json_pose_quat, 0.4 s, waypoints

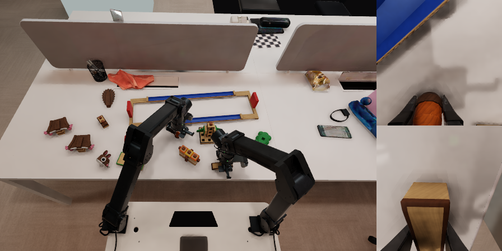R 249 -137 17, 0 1 -100, -100 -6 0, 31. L 410 76 17, 0 0 -100, -48 -88 0, 29. Camera -93 41 915, 53 -2 -85, 0 -100 2
{"right": {"position": [0.249, -0.137, 0.017], "rotation": [0.002, -0.727, 0.687, 0.004], "gripper": 0.031}, "left": {"position": [0.410, 0.076, 0.017], "rotation": [0.000, 0.969, -0.248, 0.000], "gripper": 0.029}}

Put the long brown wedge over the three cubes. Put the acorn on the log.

{"right": {"position": [0.254, -0.127, 0.067], "rotation": [0.004, -0.766, 0.643, 0.003], "gripper": 0.000}, "left": {"position": [0.410, 0.096, 0.067], "rotation": [0.002, 0.968, -0.252, -0.004], "gripper": 0.000}}
